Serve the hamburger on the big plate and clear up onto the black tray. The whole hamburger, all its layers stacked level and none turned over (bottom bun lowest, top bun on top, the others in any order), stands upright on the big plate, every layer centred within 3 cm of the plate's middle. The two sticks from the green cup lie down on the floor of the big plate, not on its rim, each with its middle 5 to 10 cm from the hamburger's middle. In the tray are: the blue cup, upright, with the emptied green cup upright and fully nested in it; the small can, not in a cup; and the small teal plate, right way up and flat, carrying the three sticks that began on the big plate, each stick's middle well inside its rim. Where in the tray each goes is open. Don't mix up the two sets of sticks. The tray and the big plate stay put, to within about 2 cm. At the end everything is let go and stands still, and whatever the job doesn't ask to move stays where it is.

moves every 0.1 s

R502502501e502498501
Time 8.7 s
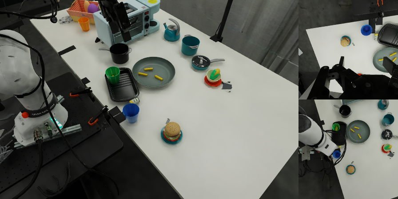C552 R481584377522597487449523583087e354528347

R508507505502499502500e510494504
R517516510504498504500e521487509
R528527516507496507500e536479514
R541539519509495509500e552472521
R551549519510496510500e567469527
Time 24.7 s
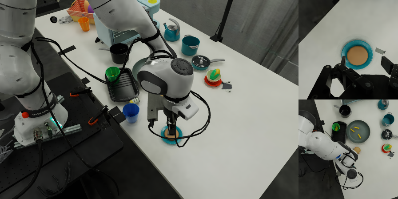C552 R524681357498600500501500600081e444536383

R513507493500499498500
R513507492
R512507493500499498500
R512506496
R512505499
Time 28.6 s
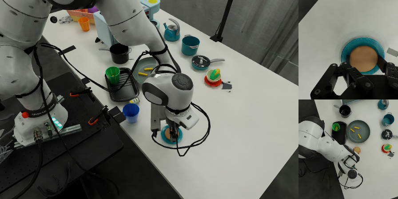C552 R528695355500600500501500600064e454545383

R498500499500500501460
R498499500500500501460
R498499500
R498499500
R498499500
R498499500
R496490500
R495481500
R492476508500507501490
R488473516500514501490
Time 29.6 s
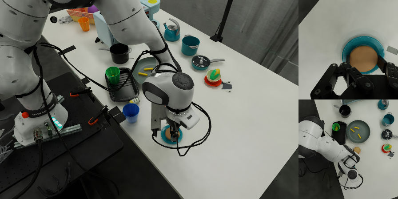C552 R529693355501600500504500600064e453545384

R483476526500521501490
R478480532500524502490
R474485533500526502490
R473488532500527502490
R472490530501528501490
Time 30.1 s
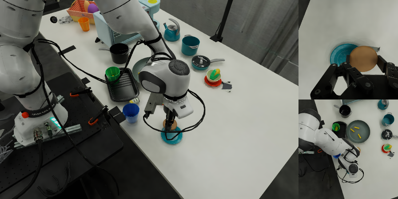C552 R526689366501600499532500595064e448541390

R473490529501528501490
R473491529501529501490
R474492528500529500490
R474495528500528500490
R476497525500525500490
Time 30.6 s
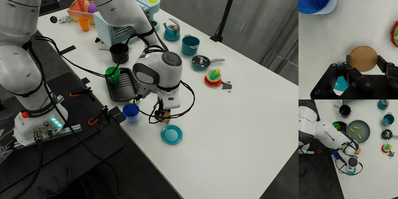C552 R519690377499600500561500580064e443540396

R480498518500520499490
R485501509500513499490
R489504502500508499490
R492506499499506499490
R493508499499504499490
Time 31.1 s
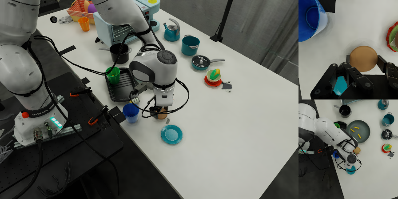C552 R516691380500600501570500571064e442540398

R494509500499503500490
R496510500
R498509500
R501508500
R503506500
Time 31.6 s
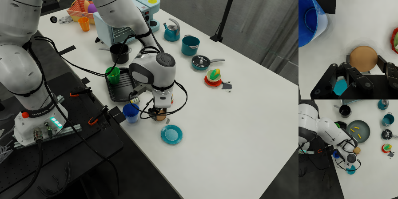C552 R515695380499600500571501571064e443541400

R503503500
R502502500
R502501501
hold
hold
hold
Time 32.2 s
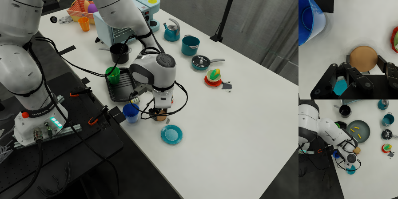C552 R516695380499600500571501570064e444542400

hold
hold
hold
R499499500500501500514
R499499500500501500514
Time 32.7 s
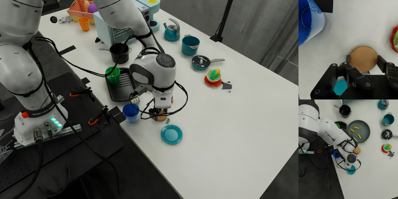C552 R516695380500600500571500570067e444542400

R499499500500501500514
R499499500500500500508
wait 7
R500490499498499501500
R500481497497499502500
R508476492491497507460
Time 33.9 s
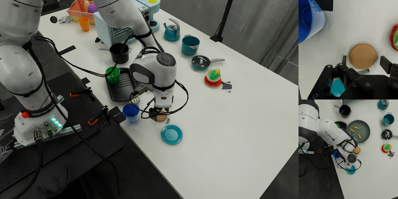C552 R517694380499600498571502570077e444542400

R514472490487496513460
R520474488483496516460
R525478484480495517460
R527487479478495518460
R528494476476494518469
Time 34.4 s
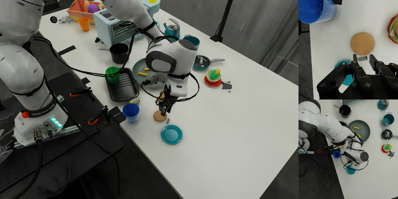C552 R522684377482597481564526572028e443546405

R530500474475494518479
R529503475475494517490
R525504479480496513500
R523504481482496512500
R520502482484497511500
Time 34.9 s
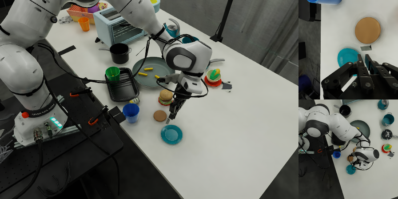C552 R529686372469586461553550568013e451561412

R518499483486497510500
R517497485487498508500
R515497487489498507500
R513496489489498507500
R513496489489498507500
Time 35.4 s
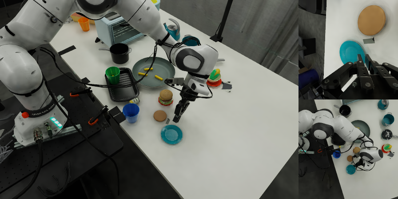C552 R533687368463579451547561564013e456571412

R512496490490498507500
R510496492491499505500
R507496494493500504500
R505495495494500503500
R503493496495500502500
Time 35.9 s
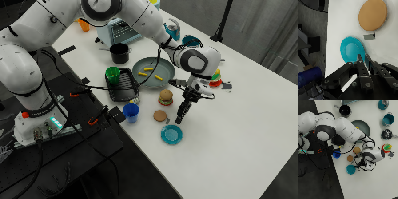C552 R535688367461576447544565562013e458576411

R502492496496500502500
R501492496496500502500
R502493497496500501500
R502496497
R501499498
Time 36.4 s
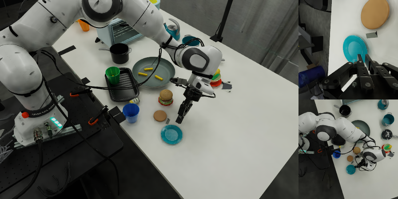C552 R536686366460573445543568559013e459577411

hold
hold
hold
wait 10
R498508499
R498517498
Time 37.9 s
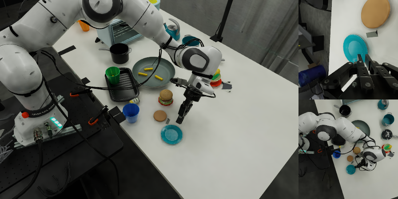C552 R536686366460573444543569559013e459578412

R498517498
R499520499
R501522500
R503521502
R505520504503500499500
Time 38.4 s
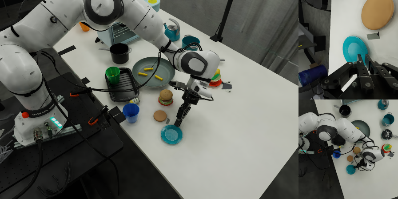C552 R534690364459571443542571557013e459580412

R506517504503500498500
R507514505503500498500
R507513505504501498500
R507512505504501498500
R506511503504501498500
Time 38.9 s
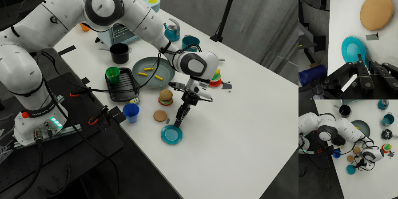C552 R534692364459571443541570558013e459581412

R505510502503501498500
R503509499503500499500
R501507497
R499507496
R497507494
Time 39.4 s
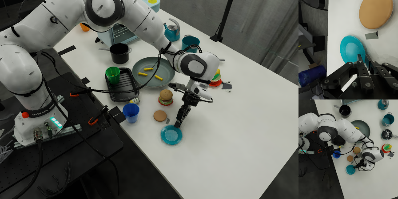C552 R534692363460572443542570558013e460581412

R495507493
R494507493
R496505495
R497504498
R498503499
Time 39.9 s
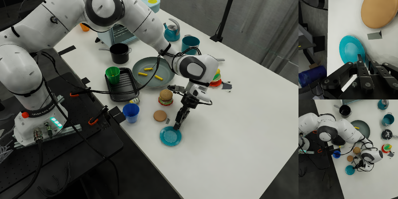C552 R533694361459571443543570557013e460581412

R499502500
R499502500
R498502500
R498502501
R498502501
R498502502501501500487
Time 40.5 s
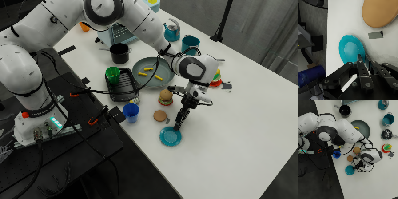C552 R533694361460573444542569559012e459580411

R498502502501501500487
R498502502501501500489
R500501502500500500495
R500501502500500500495
R500501501500500500495
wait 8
R499490501
R498480501
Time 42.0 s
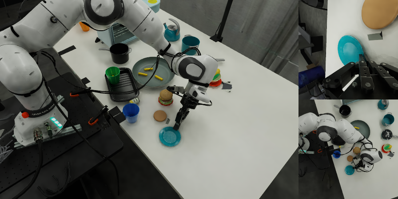C552 R533694362460573445542568560005e459579411

R494468505500504499495
R490457508500508499495
R481451512499514498495
R475449516498518498495
R470450518498520498495
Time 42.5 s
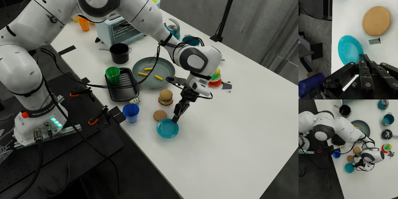C552 R530683367456576452551565556005e457571411

R468452519498521498495
R468454518497521497495
R468455518497521497495
R466457519497522497495
R464460521498523497495
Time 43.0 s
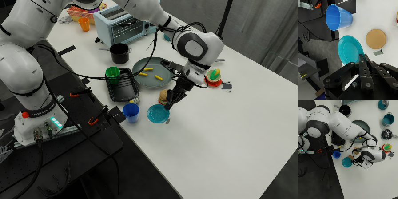C552 R521671376448578464566563542005e451560411

R462467523498524497495
R460473525499524497495
R458478526499525497495
R457481527498525497495
R457483528498526497495
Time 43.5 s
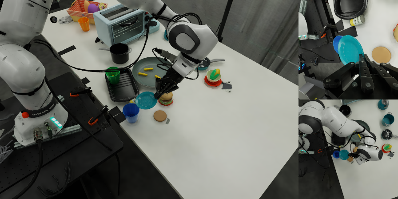C552 R508665388444580481577559522005e443550411

R457485528499526497495
R459490527499526497495
R461495526499525496495
R464503524499525495495
R466509523499525494495
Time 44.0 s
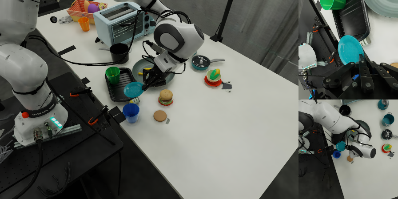C552 R494666400443582498582557499005e435542411

R468514522499524495495
R470518520499524495495
R472520519499524495495
R474522518499523495495
R476523519499523495495
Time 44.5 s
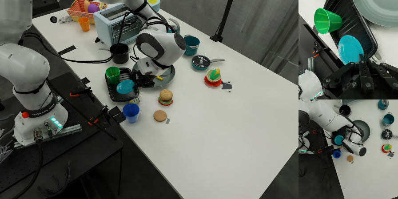C552 R483674409448584512581554479005e429538411

R479522518499521495495
R486515513499516496495
R493514507499512497495
R499514503499509497495
R504514501500507498495
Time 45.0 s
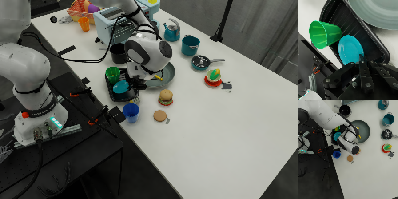C552 R476683416453586521578552465005e426538413

R506512498499505498495
R509512495499503498495
R510513493498502498495
R511513493
R511512493
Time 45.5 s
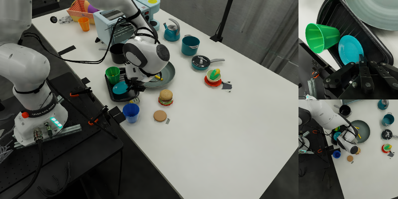C552 R474687417454586523577551462005e427539414

R511512493
R512511492
R512511492
R513509492
R513507493
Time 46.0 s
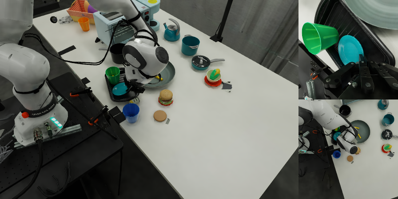C552 R473689417454586523576552461005e428541415

R513507493
R513507493
R513507493
R513507493
R513506493
R512505493
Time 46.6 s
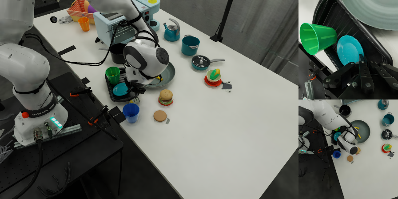C552 R475690417455586523577551461005e429542416

R509503493
R505501495
R502499497
R499497500
R497497501
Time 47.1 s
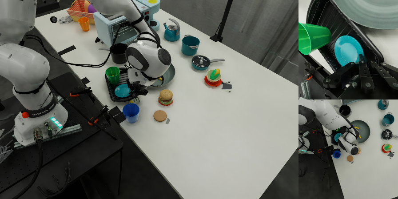C552 R478692415456587522578549461005e430544417

R497497502
R496497502
R496497502
R496497502
R496497502
R496497502
R496497502
R497497501
R497497501
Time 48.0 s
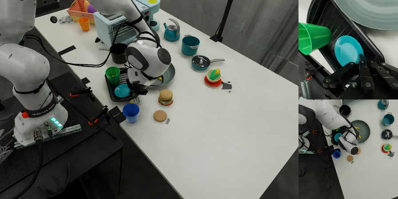C552 R477692415456587521578549461005e429544417

R498497501
R498497501
R499497501
R500498501
hold
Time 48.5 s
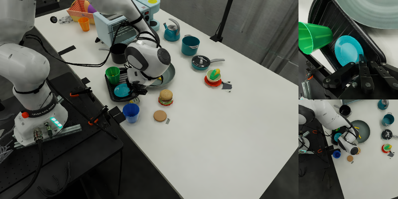C552 R477691415455587522578550461005e429543417

hold
hold
hold
hold
R500500499500501500514
R500500499500501500511
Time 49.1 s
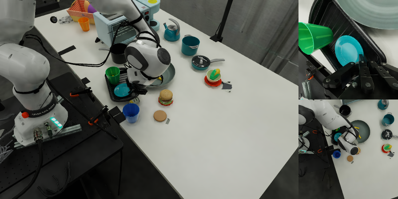C552 R477691415455587522578550461010e429543417

R500500499500500500511
hold
hold
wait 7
R502495498
R503490496
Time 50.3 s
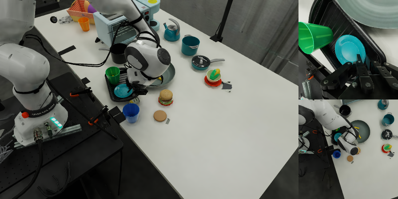C552 R477691415455587522577550461016e429543417

R510480496500499500500
R516471496500498499500
R520468505501491497518
R523470513502485494518
R522474521502479492515
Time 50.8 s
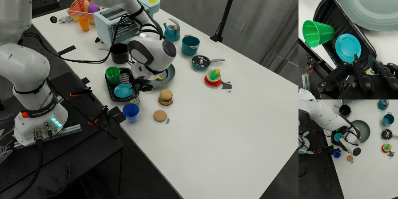C552 R482683413457588520581548467029e428538412

R520478523502476491505
R520482522501475490500
R522486520501474489500
R524492520501474488500
R525497520501474488500
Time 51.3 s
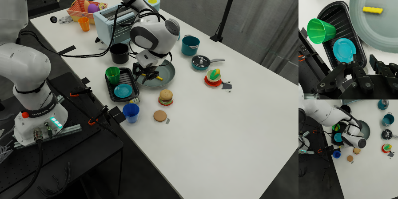C552 R490674422463592511593538497034e424535411

R526502520501474488500
R526505521501474488500
R526508522500473488500
R526511523500473488500
R526513523500473488500
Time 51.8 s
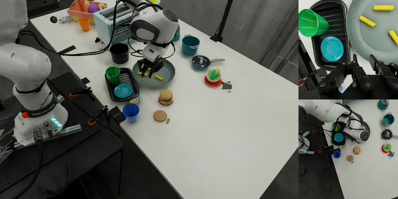C552 R498673429474596505593524526034e422536413

R526515523500473488500
R527516522499473488500
R527517522499473489500
R527517523499473489500
R526517522499475489500
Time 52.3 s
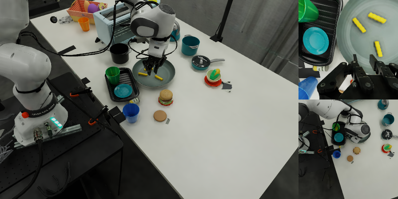C552 R506675437486599502583510554034e422538416

R521516517499480491500
R519515514499483493500
R517514512499485494500
R516513511499486494500
R515513511499488495500
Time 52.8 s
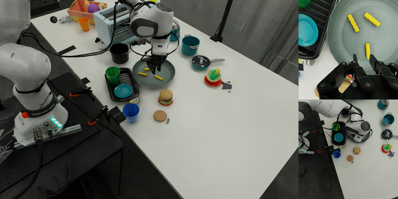C552 R511677441494600501573503569034e423540418

R513512510498489496500
R512513510498489496500
R512513510499489495500
R511513510499490496500
R509513508499493497500
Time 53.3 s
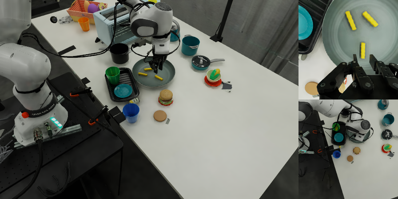C552 R514678443498600501566500575034e424541419

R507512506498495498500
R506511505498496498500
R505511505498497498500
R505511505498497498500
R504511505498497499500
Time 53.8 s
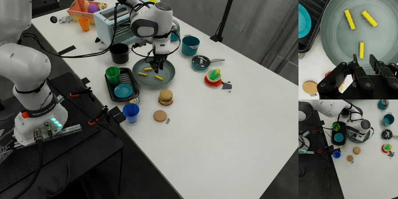C552 R515678444499600501564500577034e424542419

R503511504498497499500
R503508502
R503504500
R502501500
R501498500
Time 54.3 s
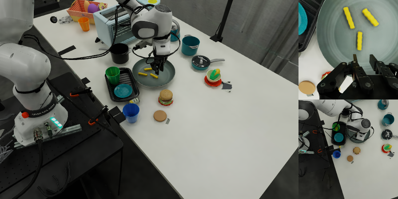C552 R516681444500600499562501578034e425545422

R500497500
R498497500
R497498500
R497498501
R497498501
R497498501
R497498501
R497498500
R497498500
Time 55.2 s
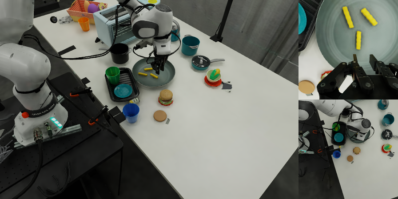C552 R516681444500600499562500578034e425544421

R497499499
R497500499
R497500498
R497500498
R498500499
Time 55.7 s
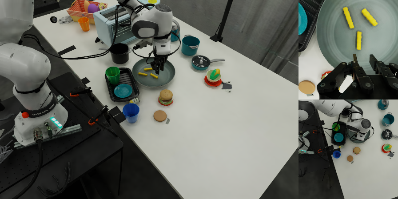C552 R516680444500600500562500578034e425544421

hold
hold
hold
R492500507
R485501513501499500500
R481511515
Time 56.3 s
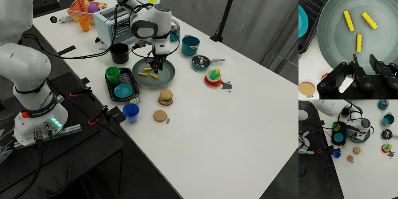C552 R514681446499600500561500579034e424544421

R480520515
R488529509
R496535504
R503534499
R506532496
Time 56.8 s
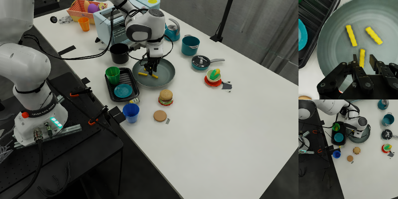C552 R507689449497600501561501579034e424546423

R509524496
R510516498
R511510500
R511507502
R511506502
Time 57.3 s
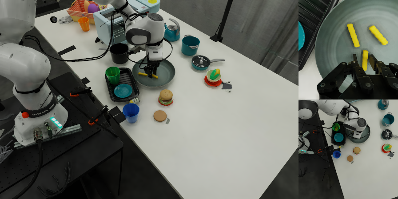C552 R507692448498600501561501579034e425548424

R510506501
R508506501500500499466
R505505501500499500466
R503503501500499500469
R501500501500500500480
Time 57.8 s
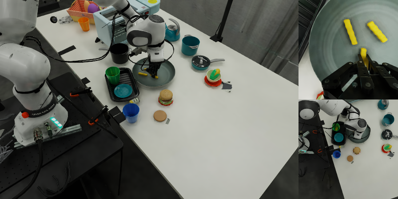C552 R509694449500600501561500579011e426550425

R499499501500500500489
R498499500500500500489
R498499500500500500489
R498499500
R498499500
R498499500
R498499500
R497489499
R496479498
R487472492
R478467485499501501490
